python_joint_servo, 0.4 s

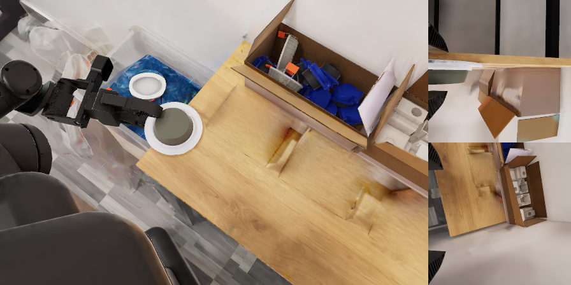R joints -45 -171 -3 -117 -170 69 7, 264 -229 447, 57 9 -81, 15 -99 0, 94. L joints 48 30 39 -103 100 64 -42, 239 324 8, 71 -71 -1, 0 -1 100, 51. Camera 167 -4 674, 20 30 -93, 83 -55 0
right.servo_j([-0.788, -2.980, -0.051, -2.044, -2.969, 1.203, 0.115])
right.gripper.move(0.094)
left.servo_j([0.832, 0.531, 0.678, -1.802, 1.742, 1.120, -0.739])
left.gripper.move(0.051)

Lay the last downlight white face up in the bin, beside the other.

left.servo_j([0.817, 0.523, 0.664, -1.819, 1.770, 1.114, -0.692])
left.gripper.move(0.000)
